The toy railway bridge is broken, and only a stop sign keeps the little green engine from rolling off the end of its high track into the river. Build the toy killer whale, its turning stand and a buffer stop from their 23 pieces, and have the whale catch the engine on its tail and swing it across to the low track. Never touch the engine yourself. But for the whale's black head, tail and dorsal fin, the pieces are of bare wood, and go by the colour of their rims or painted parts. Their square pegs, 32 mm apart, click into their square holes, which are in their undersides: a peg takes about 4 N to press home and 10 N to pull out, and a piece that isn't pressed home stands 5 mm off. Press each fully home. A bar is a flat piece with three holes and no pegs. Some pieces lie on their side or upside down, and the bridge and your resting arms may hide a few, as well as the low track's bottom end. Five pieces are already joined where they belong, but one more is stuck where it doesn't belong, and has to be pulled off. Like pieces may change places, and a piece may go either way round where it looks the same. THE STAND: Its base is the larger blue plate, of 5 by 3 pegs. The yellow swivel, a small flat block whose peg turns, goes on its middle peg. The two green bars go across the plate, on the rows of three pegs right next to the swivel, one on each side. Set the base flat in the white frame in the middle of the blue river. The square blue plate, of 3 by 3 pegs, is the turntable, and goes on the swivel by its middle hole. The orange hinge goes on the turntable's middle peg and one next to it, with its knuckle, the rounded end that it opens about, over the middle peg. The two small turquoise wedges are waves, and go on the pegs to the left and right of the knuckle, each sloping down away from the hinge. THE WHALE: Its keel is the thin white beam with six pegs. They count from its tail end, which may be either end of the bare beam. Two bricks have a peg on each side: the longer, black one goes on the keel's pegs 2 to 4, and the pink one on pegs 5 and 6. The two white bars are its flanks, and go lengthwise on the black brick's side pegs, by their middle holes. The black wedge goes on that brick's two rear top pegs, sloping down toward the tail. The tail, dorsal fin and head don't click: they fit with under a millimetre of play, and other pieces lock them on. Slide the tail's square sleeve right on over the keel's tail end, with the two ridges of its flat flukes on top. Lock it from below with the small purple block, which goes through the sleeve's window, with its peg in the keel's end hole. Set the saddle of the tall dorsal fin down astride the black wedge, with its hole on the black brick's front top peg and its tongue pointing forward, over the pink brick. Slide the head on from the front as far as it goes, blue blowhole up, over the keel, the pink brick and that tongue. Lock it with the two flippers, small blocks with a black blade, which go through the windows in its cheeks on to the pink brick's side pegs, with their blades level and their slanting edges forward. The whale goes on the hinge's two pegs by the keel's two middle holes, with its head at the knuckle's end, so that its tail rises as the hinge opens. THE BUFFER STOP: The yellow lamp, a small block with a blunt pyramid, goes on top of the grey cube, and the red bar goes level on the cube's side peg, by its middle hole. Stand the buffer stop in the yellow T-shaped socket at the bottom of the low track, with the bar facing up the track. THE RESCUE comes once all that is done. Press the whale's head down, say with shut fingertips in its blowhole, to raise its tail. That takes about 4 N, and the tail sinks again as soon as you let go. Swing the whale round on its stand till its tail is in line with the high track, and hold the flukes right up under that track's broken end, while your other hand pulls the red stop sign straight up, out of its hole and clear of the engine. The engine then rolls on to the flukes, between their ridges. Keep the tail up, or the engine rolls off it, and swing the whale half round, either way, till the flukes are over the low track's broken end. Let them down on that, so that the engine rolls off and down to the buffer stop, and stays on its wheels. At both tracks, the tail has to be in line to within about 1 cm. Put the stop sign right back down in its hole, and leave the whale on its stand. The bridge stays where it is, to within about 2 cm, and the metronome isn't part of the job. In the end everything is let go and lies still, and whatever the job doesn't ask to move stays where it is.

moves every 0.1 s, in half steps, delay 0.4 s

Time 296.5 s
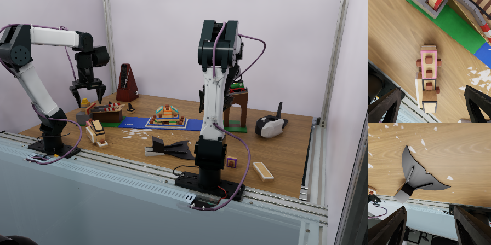C521 R521592501461591484579525444054 L404592539500600502586499551075

R541564415473472490500
R523558430480480495500
R511540452487486496500
R507524467490490496500
R504510476491492497500
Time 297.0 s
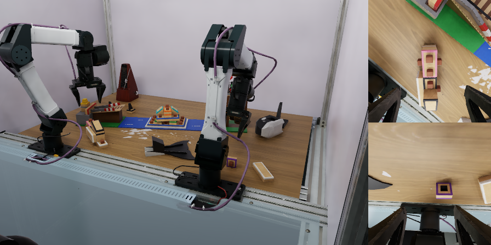C521 R536604484478590463591506460054 L404591539500600501586500550075

R501506476490494499500
R498504473489494500500
R497502472489494500500
R495502473490496502500
R497500480492496500500
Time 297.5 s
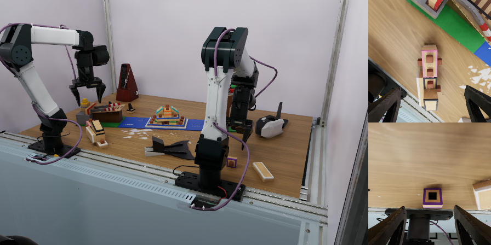C521 R539611479484590459594502466054 L404591539500600501586500550075

R498498487
R498496493
R497496494
R497496494
R496496496
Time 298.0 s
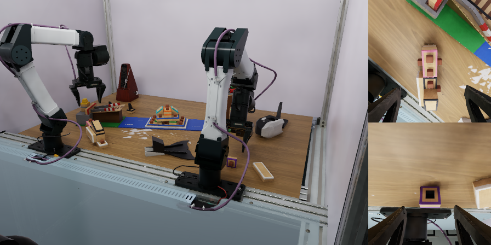C521 R539612476485588455595500468054 L404591539500600501586500550075

R497498497
hold
hold
hold
R497510494501502501500
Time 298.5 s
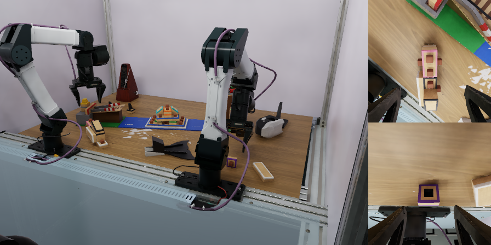C521 R539611475485588454595499468054 L404591539500600501586500550075

R493520487
R491530483501504501500
R496534493
R501530504508502497500
R504528510511502497500
R506526511511502497500
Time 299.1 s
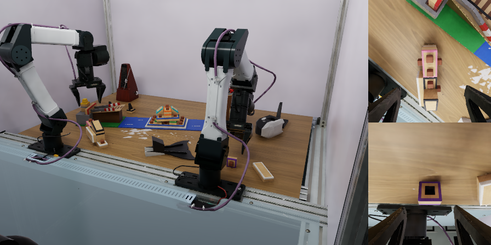C521 R538612472484586451595500468054 L404591539500600501586500550075

R506526508511502497500
R504524510510502496500
R504524510508500497500
R504522510508500497500
R506518511508500497500
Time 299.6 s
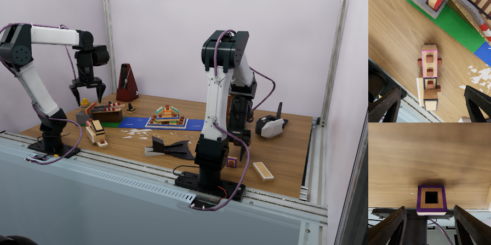C521 R536616469483585450595500468054 L404591539500600501586500550075

R506516511508500497500
R506512514508500497500
R506510514508500497500
R506508514507500498500
R506506514507500498500
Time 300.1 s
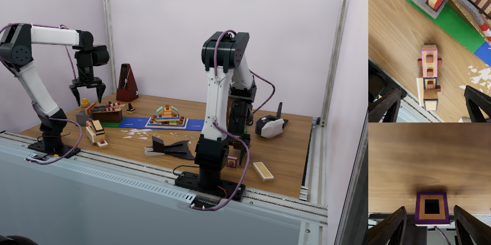C521 R536619468483585451595500468054 L404591539500600501586500550075

R506506511507502498500
R503504508
R503502506
hold
hold
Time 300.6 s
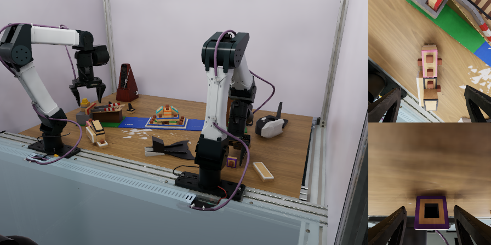C521 R537620469484586452595500468054 L404591539500600501586500550075

hold
hold
R499498501500500500464
R499498501500500500464
R500498500500500500477
R500498500500500500489
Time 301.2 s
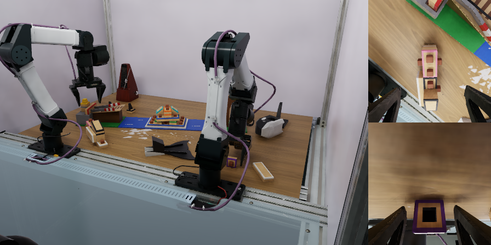C521 R537621469484587454595500467054 L404591539500600501586500550075

R500498500499500499489
R500498500499500499489
R500480500 L518490498501500499474
R499460499 L537482500501502496474
R493432507503504500490 L568464499507510490483
R492410517504508499490 L588454496511518483500
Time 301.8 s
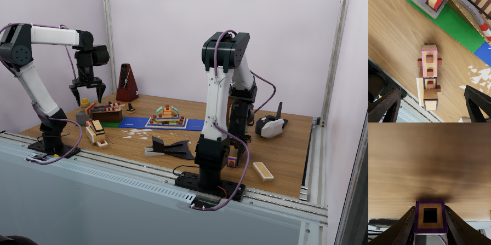C521 R537621469484587454594501467030 L404591539500600501586500550075

R475402543514524497490 L612442492518528473500
R457404559520540497490 L627434493524536464500
R440412573527560501490 L639430495529544456500
R432418584534574505490 L647426504536550449500
R432424590536584515490 L649426505538554444500
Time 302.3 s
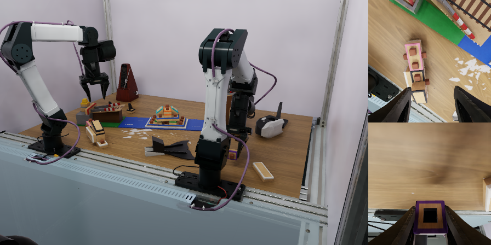C521 R537614471484589456594500467030 L412587540504600504589495545050

R432426596540588522490 L653422507540558442500
R433428603540588533490 L656416507543562439500
R433428608542586541490 L661410507546564436500
R436424620540580550490 L668404505546566436500
R438420627540576559490 L674396502547566434500
